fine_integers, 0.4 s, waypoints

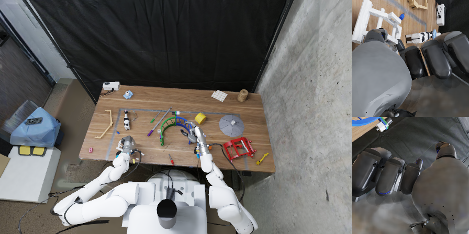R 444 -40 299, 43 83 -36, -90 41 -13, 37, tips -74 -140 230, -72 -187 231, -31 -138 134, -12 -143 127, 7 -146 125. L 392 380 92, 32 74 -59, 94 -34 8, 21, tips -51 155 219, -51 187 220, -18 147 127, 0 153 117, 17 159 112. Camera -125 -11 1378, 51 2 -86, 5 -100 1
44423,-4020,29945,-11486,16257,6209,3718,-7449,-13984,23049,-7163,-18738,23129,-3055,-13762,13436,-1221,-14264,12704,659,-14608,12539,39203,37960,9206,-19815,-14504,-10712,2148,-5067,15471,21865,-5106,18690,21987,-1784,14702,12661,-41,15293,11717,1721,15892,11206

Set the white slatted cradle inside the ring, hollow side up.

44618,-3691,29676,-11560,16203,6284,3613,-7456,-13977,23051,-7167,-18751,23130,-3055,-13763,13436,-1221,-14266,12702,656,-14623,12526,40625,33950,12808,-20707,-16680,-9458,51,-5065,15462,21864,-5083,18631,21974,-1784,14702,12660,-37,15287,11726,1721,15893,11206
